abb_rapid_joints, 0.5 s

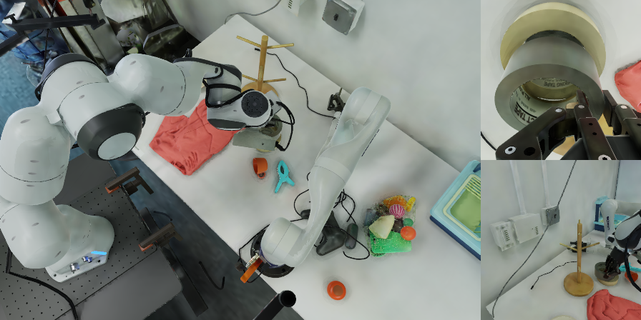R joints 1 36 -1 -111 42 157 -82, 668 17 67, 25 24 -94, -71 71 0, 21. Camera 296 -400 1093, 22 30 -93, 81 -58 0
MoveAbsJ [1.5,36.0,-0.8,-110.9,41.7,157.5,-82.1], vmax, fine, tool0;
g_MoveTo 21.0;

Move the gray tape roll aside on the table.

MoveAbsJ [4.4,30.1,-4.9,-114.3,37.7,155.1,-76.2], vmax, fine, tool0;
g_MoveTo 0.3;
